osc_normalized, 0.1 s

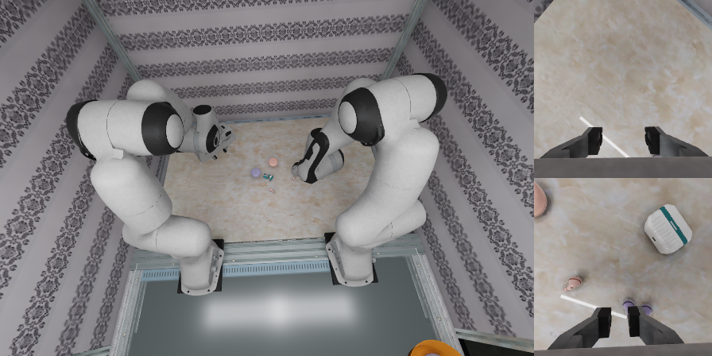R 356 -199 52, 1 0 -100, 34 -94 0, 17. L 448 233 122, 0 0 -100, 65 -76 0, 47. Camera -191 -2 981, 49 1 -87, -5 -100 -5

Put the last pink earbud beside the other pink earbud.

[-0.029, 0.092, -0.005, 0.002, -0.004, 0.060, 0.40, 0.000, 0.000, 0.000, 0.000, 0.000, 0.000, -0.24]
